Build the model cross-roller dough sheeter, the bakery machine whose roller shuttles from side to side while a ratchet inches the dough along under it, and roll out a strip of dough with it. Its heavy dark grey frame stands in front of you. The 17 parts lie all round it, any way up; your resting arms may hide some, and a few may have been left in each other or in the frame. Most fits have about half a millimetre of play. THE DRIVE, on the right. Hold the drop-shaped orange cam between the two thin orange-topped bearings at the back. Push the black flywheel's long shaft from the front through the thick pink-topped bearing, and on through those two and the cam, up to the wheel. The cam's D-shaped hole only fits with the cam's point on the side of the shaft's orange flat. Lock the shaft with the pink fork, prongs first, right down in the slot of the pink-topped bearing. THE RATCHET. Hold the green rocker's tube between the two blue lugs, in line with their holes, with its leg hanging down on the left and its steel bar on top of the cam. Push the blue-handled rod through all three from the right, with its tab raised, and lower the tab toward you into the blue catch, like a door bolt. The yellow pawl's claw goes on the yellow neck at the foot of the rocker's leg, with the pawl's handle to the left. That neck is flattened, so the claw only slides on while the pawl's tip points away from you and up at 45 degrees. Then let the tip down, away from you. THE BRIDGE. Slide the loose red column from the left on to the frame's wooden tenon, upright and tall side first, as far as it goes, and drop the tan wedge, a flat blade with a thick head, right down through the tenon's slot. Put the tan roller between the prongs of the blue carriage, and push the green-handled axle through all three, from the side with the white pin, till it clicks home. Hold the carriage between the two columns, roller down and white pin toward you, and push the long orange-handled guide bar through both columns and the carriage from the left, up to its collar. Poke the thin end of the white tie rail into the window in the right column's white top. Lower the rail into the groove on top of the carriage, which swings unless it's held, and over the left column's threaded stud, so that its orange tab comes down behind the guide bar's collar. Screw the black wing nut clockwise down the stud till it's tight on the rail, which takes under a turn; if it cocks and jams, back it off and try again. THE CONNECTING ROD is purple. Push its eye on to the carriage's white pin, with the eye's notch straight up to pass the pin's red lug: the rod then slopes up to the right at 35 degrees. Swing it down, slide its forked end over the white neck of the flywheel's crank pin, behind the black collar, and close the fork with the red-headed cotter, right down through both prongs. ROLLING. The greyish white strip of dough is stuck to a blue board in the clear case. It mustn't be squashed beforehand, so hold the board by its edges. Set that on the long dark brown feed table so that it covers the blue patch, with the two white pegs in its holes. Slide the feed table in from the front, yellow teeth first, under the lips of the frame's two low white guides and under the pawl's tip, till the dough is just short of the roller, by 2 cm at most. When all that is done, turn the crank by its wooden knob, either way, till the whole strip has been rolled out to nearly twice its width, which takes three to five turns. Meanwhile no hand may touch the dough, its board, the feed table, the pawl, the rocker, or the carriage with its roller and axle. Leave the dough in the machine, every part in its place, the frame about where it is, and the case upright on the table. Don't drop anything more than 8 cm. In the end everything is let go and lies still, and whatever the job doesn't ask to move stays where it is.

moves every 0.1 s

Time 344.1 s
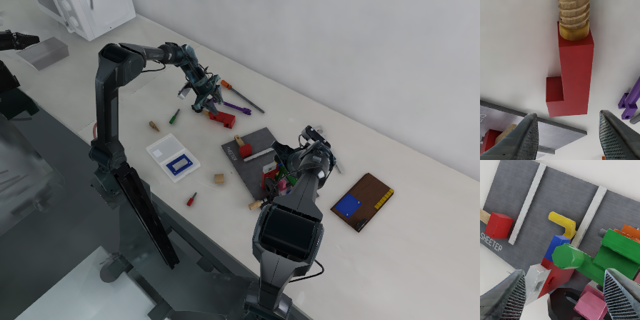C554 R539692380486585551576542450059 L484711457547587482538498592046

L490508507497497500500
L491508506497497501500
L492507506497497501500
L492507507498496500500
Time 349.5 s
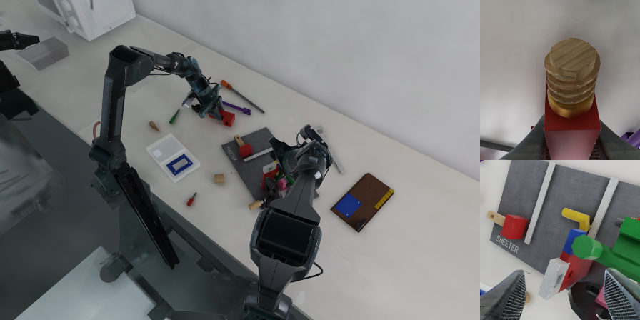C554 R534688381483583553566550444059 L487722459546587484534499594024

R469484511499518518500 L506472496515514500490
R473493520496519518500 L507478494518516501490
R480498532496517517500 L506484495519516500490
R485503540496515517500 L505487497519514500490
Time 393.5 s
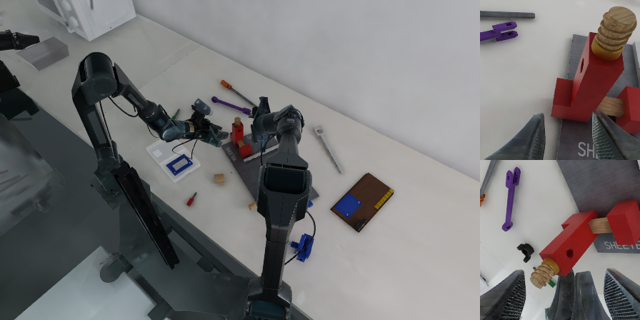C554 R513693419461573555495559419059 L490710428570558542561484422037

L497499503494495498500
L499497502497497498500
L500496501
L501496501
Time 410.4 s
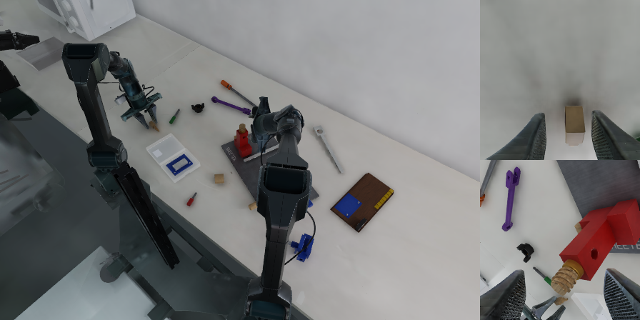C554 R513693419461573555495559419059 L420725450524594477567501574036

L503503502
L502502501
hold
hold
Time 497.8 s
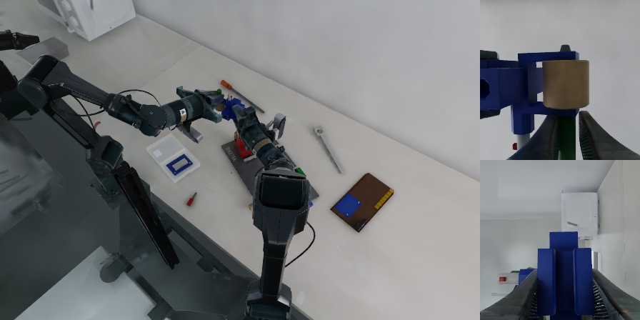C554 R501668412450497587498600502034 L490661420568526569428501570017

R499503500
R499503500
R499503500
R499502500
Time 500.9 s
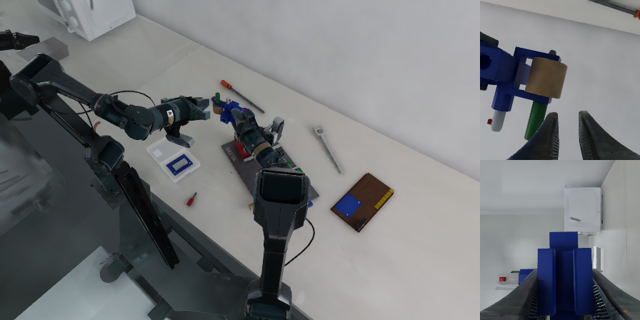C554 R500671412448495585497600504034 L479663416559537571420524555017

R502504502 L497480505501497493500
R501502501 L498480505501497493500
L498483505501497494500
L499488503502498496500
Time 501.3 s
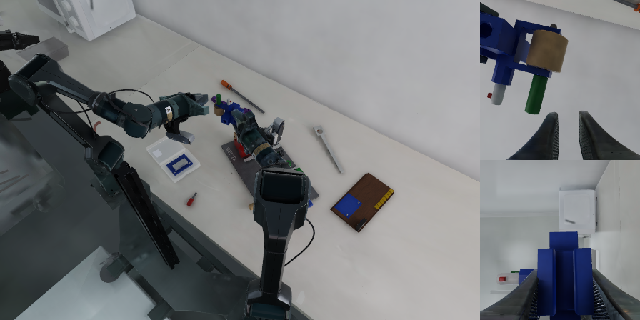C554 R501673412449497586498600502034 L479660417559534573419527553017

R499497500 L500493502
R499497500 L500497501
R499498500
R499498500
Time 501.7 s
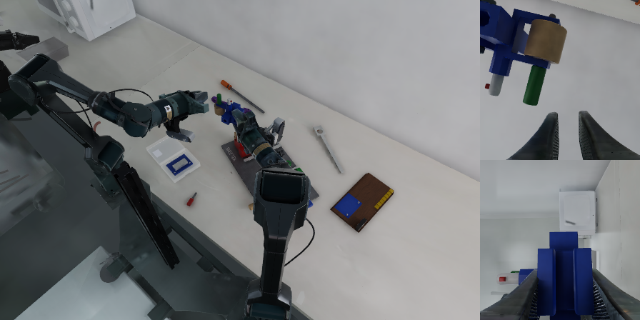C554 R501673412450497586498600502034 L479658417559532574419528552017

R499498500
R499498500
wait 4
L497500506495495496511
L494500512489490492511
L491501517486486488507
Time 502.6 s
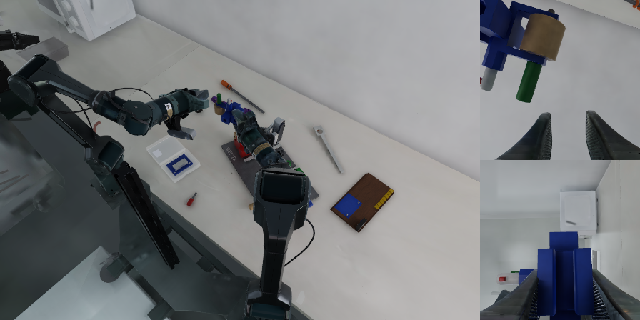C554 R501672412450497586497600502034 L478658420556533576418535546027

L490503518484484487500
L490503517484484486500
L490503517484484486500
L490504516484484486500
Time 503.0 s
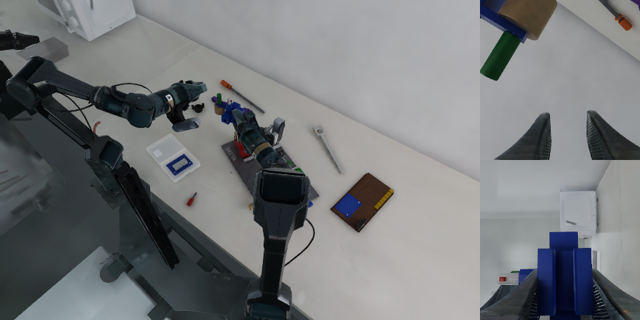C554 R501672412450497586497600502034 L474658426547537580419553523028

L491505516484484486500
L492505515485484485500
L493506514485484485500
L495507513486484485500
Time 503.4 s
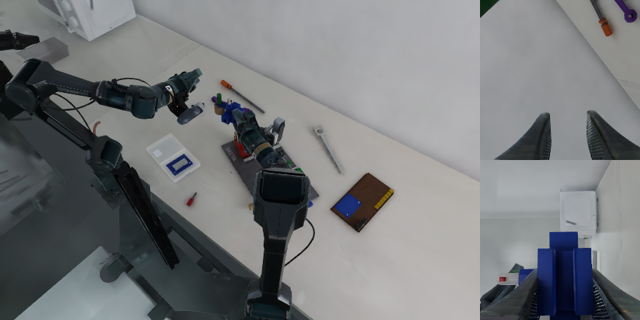C554 R501672412450497586497600502034 L470658432537542583427568498028

L496508512486484485500
L497508512486484485500
L497508512486484485500
L497509511486484484500
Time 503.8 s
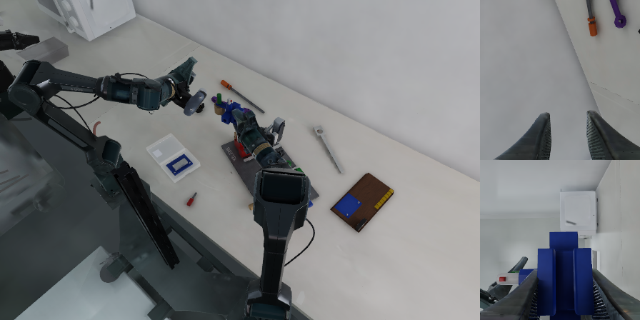C554 R501672412450497586497600502034 L467658437528548583442578475028

L497509511487484484500
L498509511487484484500
L499509510488484484500
L500509510488483484500
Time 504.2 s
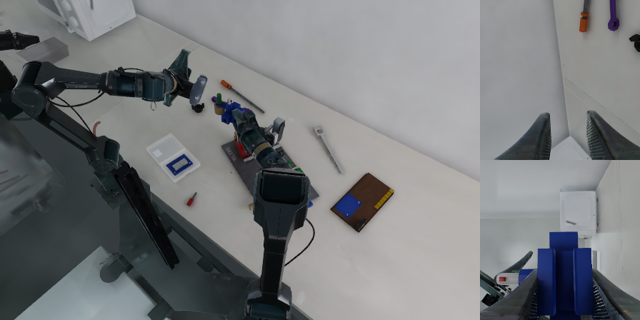C554 R501672412450497586497600502034 L464660442519553582463582456028

L500510510488483484500
L500510510488483483500
L501510510488483483500
L503510510489483483500
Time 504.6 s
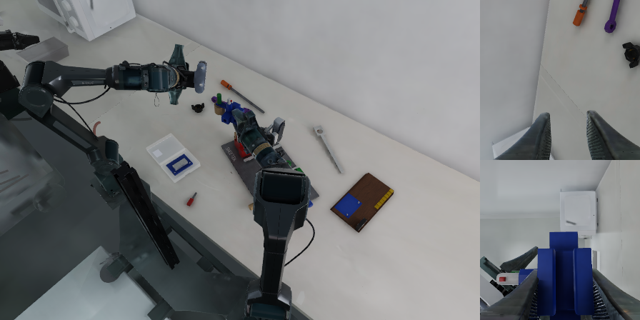C554 R501672412450497586497600502034 L462662446512559580488580442028

L503510510489483483500
L504510510489483483500
L505510510489483483500
L506511510490483483500
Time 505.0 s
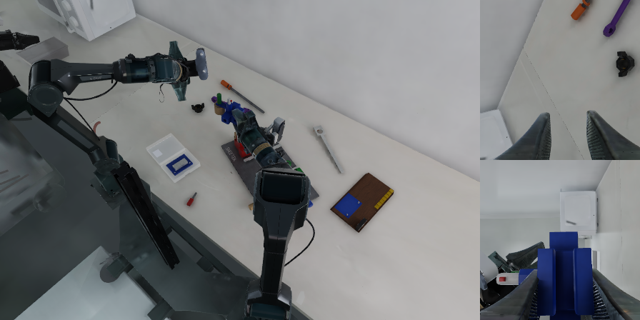C554 R501672412450497586497600502034 L462664450506566575515574434028

L507511510490482483500
L507511511490482483500
L508511511490482482500
L509512511491482482500
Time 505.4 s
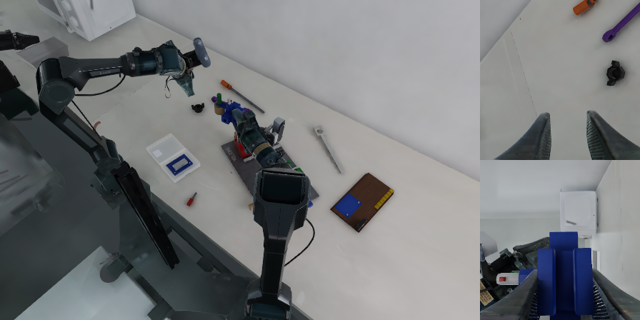C554 R501672412450497586497600502034 L462666454501572570542563435028

L511512511491482482500
L512512512491482483500
L512513513491482483500
L513514514491482483500
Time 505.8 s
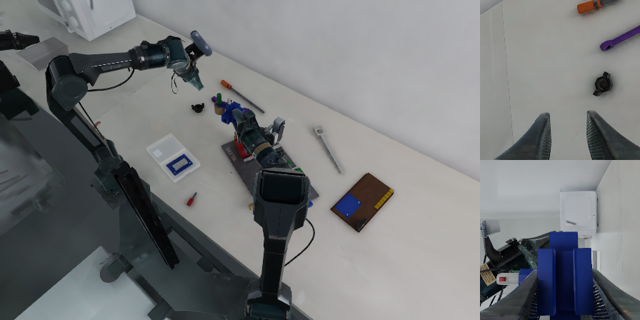C554 R501672412450497586497600502034 L463670458499577564565549442028

L514514514491481483500
L516514514491481482500
L516514515491481482500
L517515516491481483500
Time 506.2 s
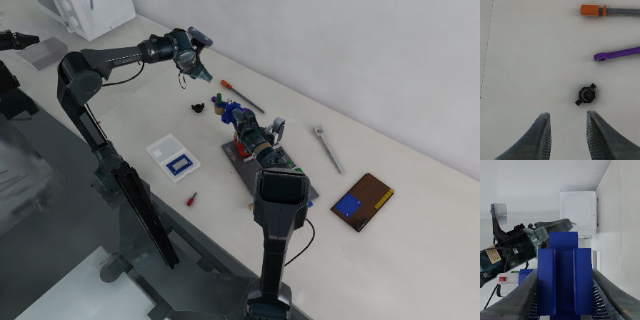C554 R501672412450497586497600502034 L466674463498583556584532455028

L517516517492481483500
L518517518492481483500
L519517518492481483500
L520518520492481483500
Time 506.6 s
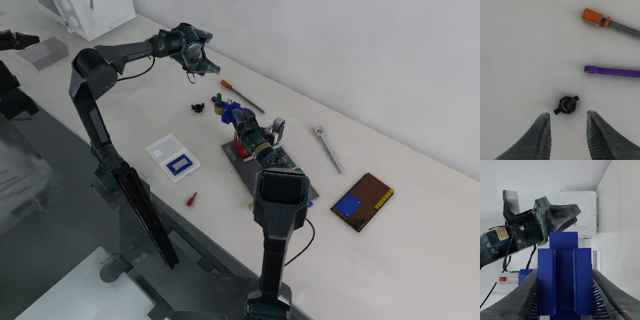C554 R501672412450497586497600502034 L469679469500587549596515474028

L520518520492481483500
L520520522492480483500
L521520523492480483500
L521521524492480483500
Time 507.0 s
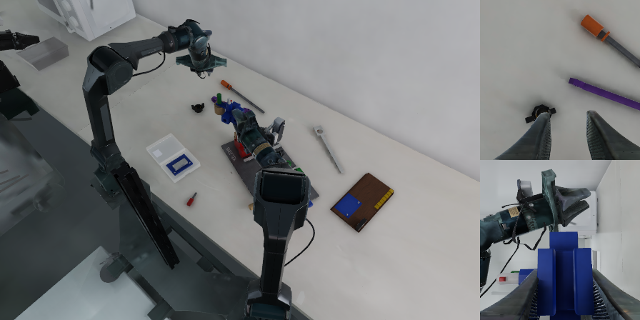C554 R501672412450497586497600502034 L474685476503591541600498497028

L521521525492480483500
L520523526492480483500
L520523527492480483500
L520525528493480483500
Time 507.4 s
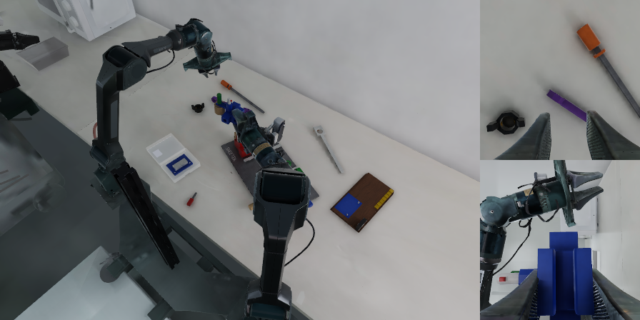C554 R501672412450497586497600502034 L478693484508594534596484521028

L519525528493480483500
L518526529493479483500
L517526530493480484500
L513518521495486488500
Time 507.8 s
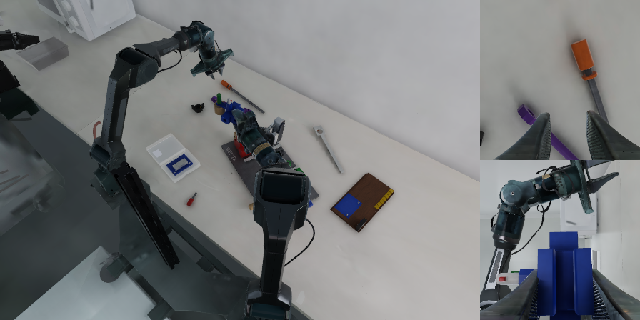C554 R501672412450497586497600502034 L482701493514595529586474544028

L511516519496488489500
L510514518497489490500
L511515518497489489500
L509513515498490491500
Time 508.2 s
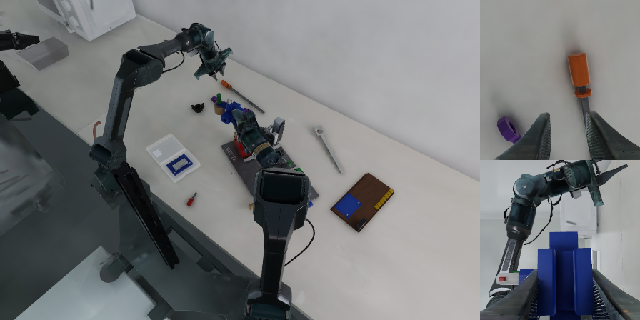C554 R501672412450497586497600502034 L483707498518595526577469556028

L508511514498492492500
L507508513499493493500
L507507511499494494500
L506506509499495494500
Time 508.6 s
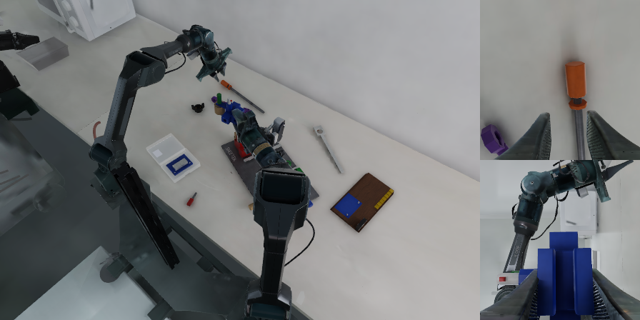C554 R501672412450497586497600502034 L484710501520594526571468562028

L506506509500495494500
L506506509500495494500
L506505509500496495500
L505503508500497496500
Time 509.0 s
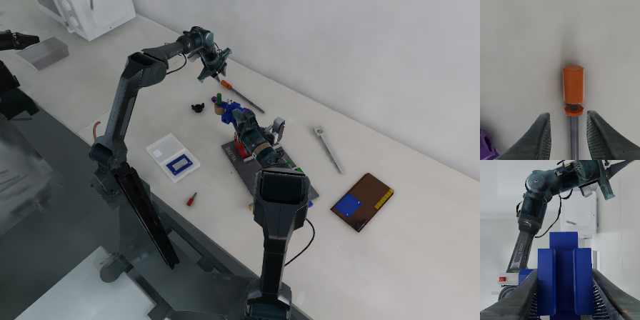C554 R501672412450497586497600502034 L485712502522594525568466566028

L505501505501499497500
L504500503
L504500502
L504501503
L503500503
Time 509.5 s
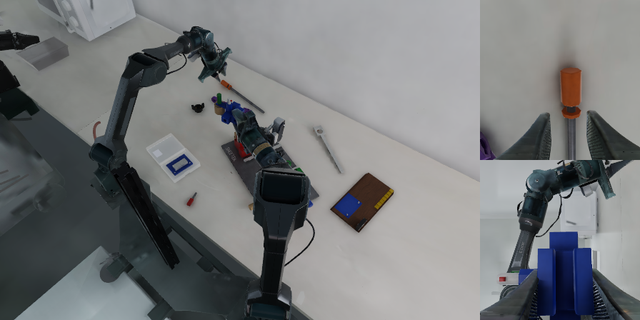C554 R501672412450497586497600502034 L485712503523594526567466566028

L503500503
L503500502
L502500501
hold
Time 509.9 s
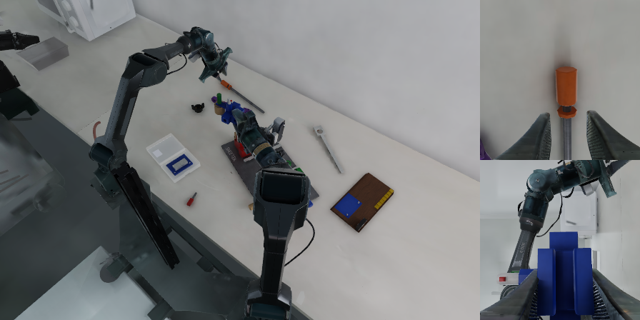C554 R501672412450497586497600502034 L486712503524593526566464566028

hold
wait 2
L502509504
L504518507500499499500
L503516506
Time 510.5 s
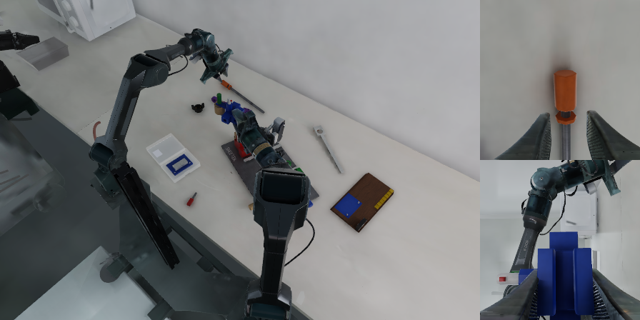C554 R501672412450497586497600502034 L487715504525593526566464566028

L503516506
L503514506
L504513506
L504512505
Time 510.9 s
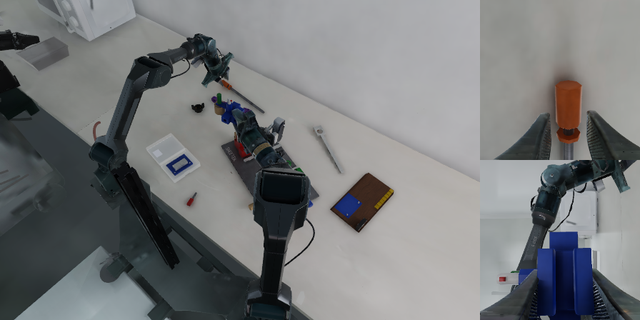C554 R501672412450497586497600502034 L488721506525593526565464567028

L503510504
L503508504
L503507504
L503507503
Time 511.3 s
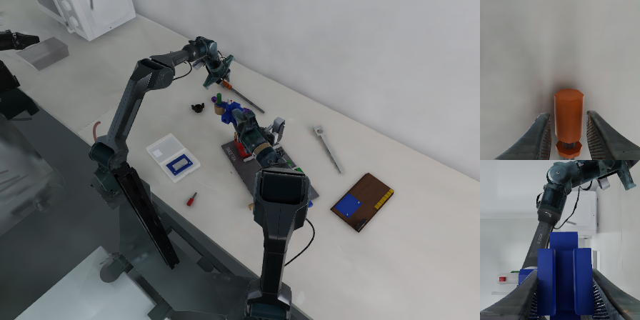C554 R501672412450497586497600502034 L488724507525593526565464567028

L503507503
L502505502
L501502502
hold
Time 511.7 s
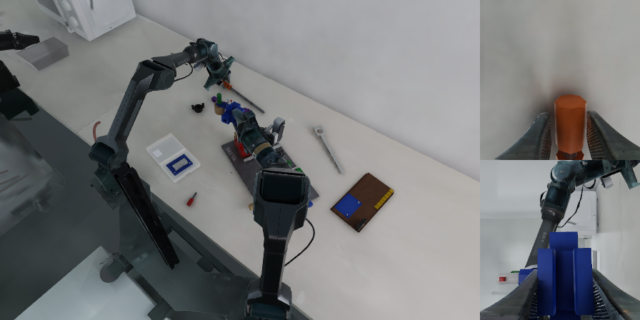C554 R501672412450497586497600502034 L489726508525593526565464567028

hold
hold
hold
hold
L500500500500500500471
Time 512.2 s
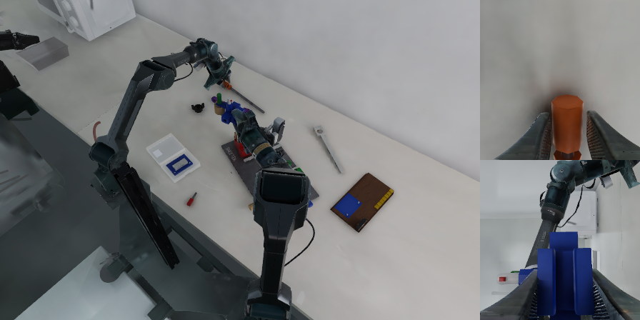C554 R501672412450497586497600502034 L489725508525593527565464567025

L500500499500500500471
L500500499500500500479
L499500500500500500479
L499500500500500500479
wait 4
R500500502500505497490 L500490499
R500499505500510494490 L499480499
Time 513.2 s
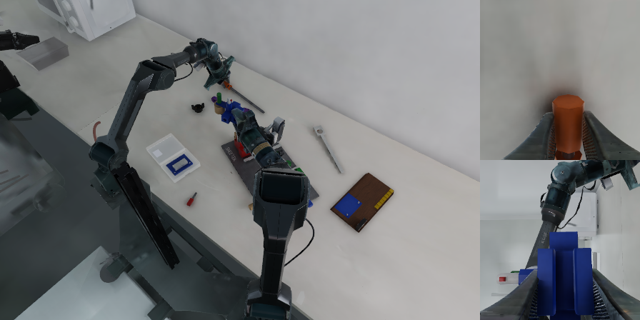C554 R501672413452497587499600503034 L489725508525593526565464567022

R502501506498516490490 L494475490497502499490
R503505504495519488490 L490470483496505496490
R505509501492519487490 L486470473496509494490
R506511497489518487490 L483475467497512494490
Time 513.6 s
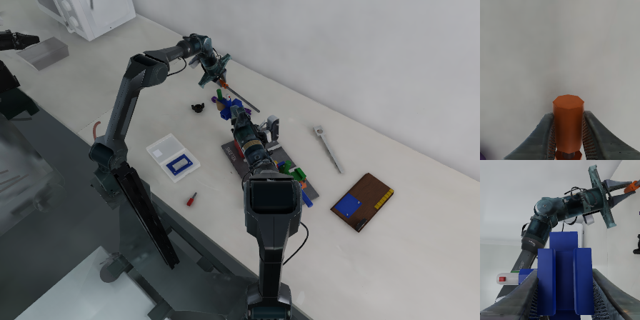C554 R501671414469505595511599498034 L484719501529594519568466564022

R506510496491513490490 L489481475499509495490
R505510494490510490490 L490479477503510495490
R503509492489508489490 L489474476505510495490
R504509491489508489490 L488472474506511495490
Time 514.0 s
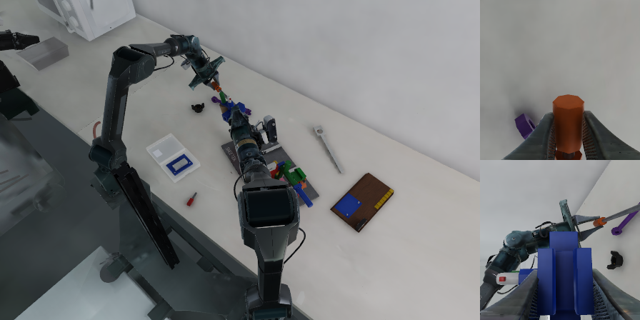C554 R502673413482518597521597486034 L479714491535593516574463556022

R503508490487506488490 L487471473508510495490
R503506490485504486490 L487472471509509495490
R502504492487502489490 L490478478508506496490
R503501492486499488490 L499490482505503497490
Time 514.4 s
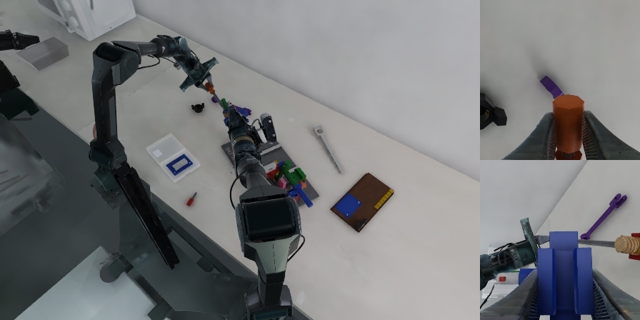C554 R503674410490534593531590470034 L475707482540590519578456545022

R505499492484497486490 L507501484503501498490
R509498493482493485490 L507502489
R512498494481490485490 L508498493
R520501497481487487490 L507494498
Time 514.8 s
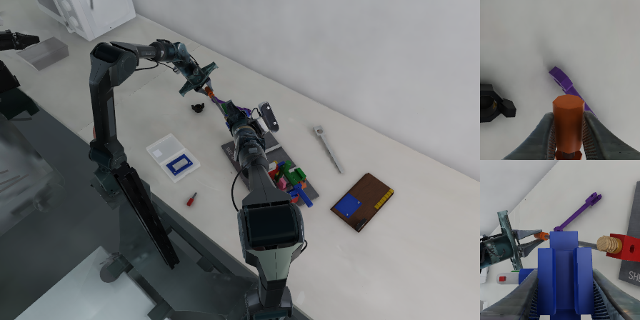C554 R505673408490553584546578457034 L475709479540590520578456545022

R525503498481485489490 L506493500
R525506500483484492490 L506493499
R524512500485485495490 L506494500
R520516499487487497490 L504496500
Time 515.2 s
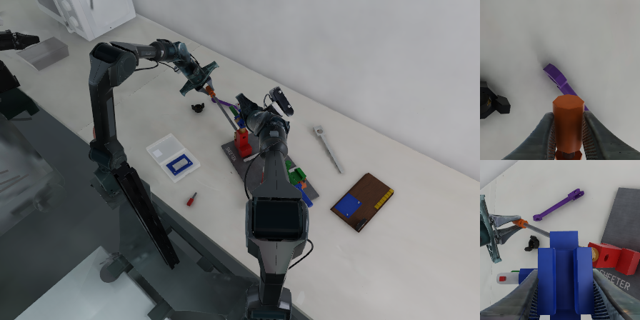C554 R513671409482565573559567455034 L476708479541589520577455544022

R514515499490490499490 L502497501
R511513499492491500490 L501498501
R510512499494492501490 L501498501
R510511499495493501490
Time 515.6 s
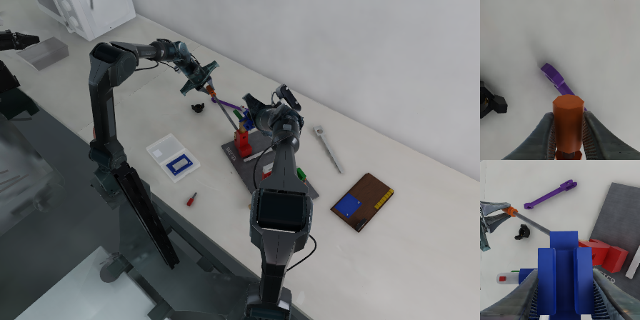C554 R517673409475569568563565456034 L476708479541589521577454544022

R510511499495493501490
R510510499495494502490
R510510499495494502490
R506510498496495502490
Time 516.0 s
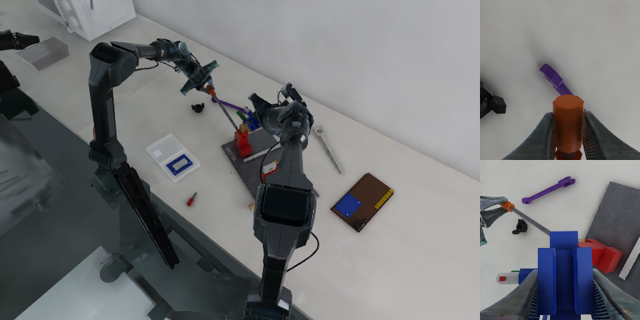C554 R520674409471570565564565459034 L476708479541589521577454544021

R503509498496497501490
R501509498497498501490
R501508498497499501490
R501508497497499501490
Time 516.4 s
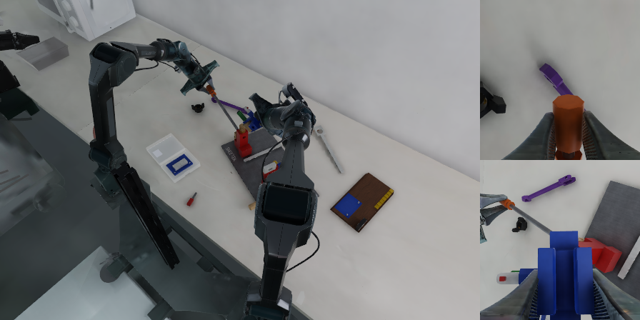C554 R520674409470571564564565459034 L476708479541589521577454544021

R501508497497499501490
R501507498497499500490
R501505499
R500502499
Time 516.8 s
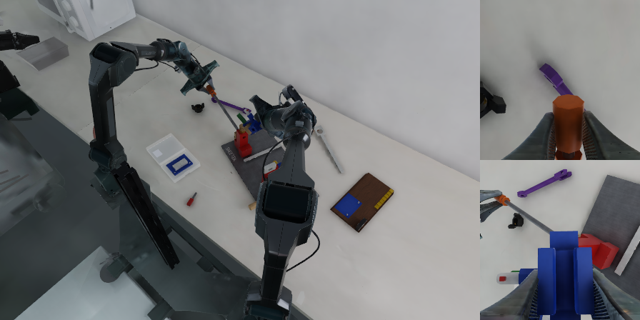C554 R520676409468572562564564458034 L476708479541589521577454544021

R501501499
hold
hold
hold
hold
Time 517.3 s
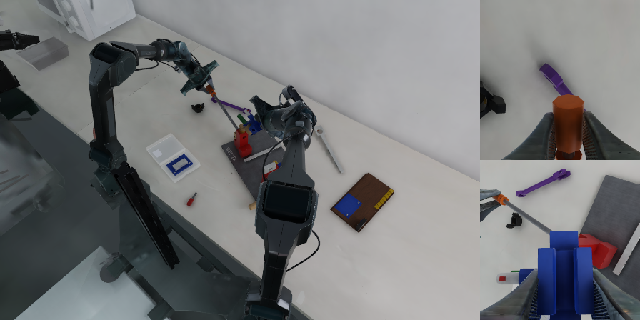C554 R520676409469572562565564458034 L476708479541589521577454544021

hold
hold
L500499500500500499490
L500498500500500498490
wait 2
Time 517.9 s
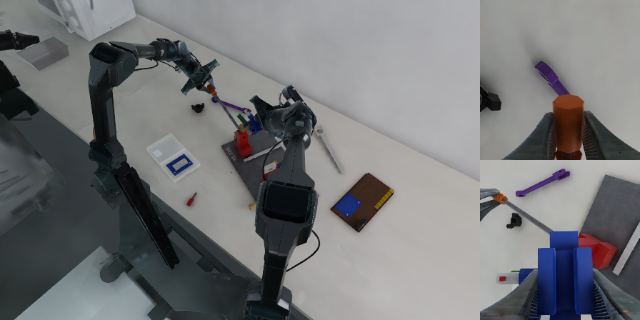C554 R520676409469572561565564458034 L477707479543588521576453544021

L497502501
L497502501
L497502500
L497502500
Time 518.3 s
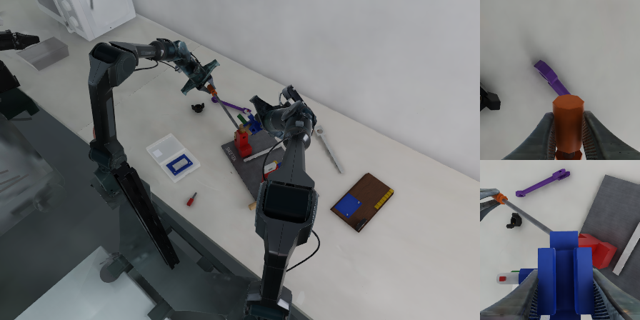C554 R520676409469572561565564458034 L477707479543588520576453544021

L498502500
hold
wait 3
L500500500
L500500499
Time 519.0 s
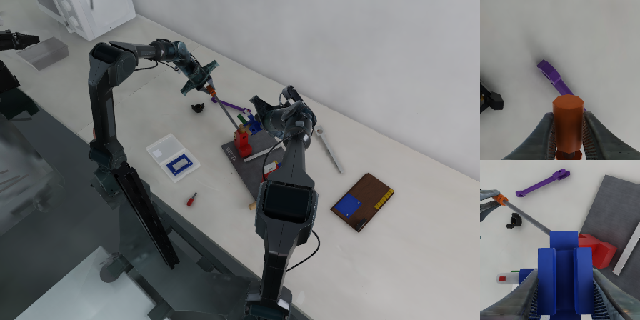C554 R520676409469572561565564458034 L477707478543588520577453544021

hold
hold
L502498498
L504499495
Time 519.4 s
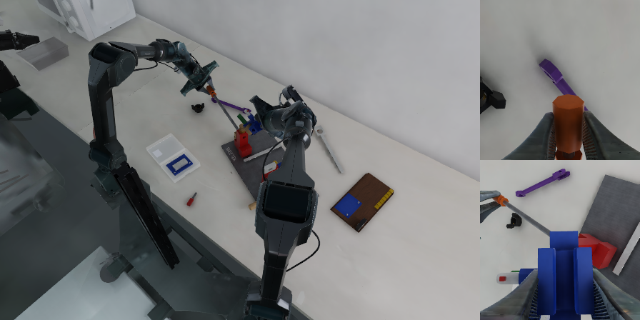C554 R520676409469572561565564458034 L476707478543588520576453544021

L505499493
L506500491
L508499490
L508499489
